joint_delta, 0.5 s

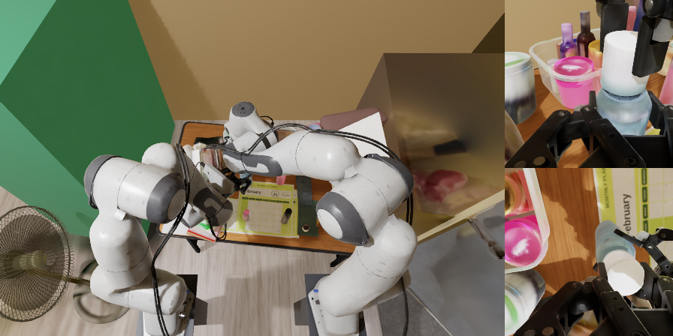R joints 19 14 16 -120 -6 133 -39, 471 24 165, -1 0 -100, -97 24 1, 38. L joints -13 18 -9 -152 -161 117 -2, 475 19 104, 72 -64 -27, -67 -75 1, 52. Camera -92 5 1207, 47 -1 -88, -1 -100 1

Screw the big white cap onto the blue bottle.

R510504489488494519637462 L500500500500500500505460
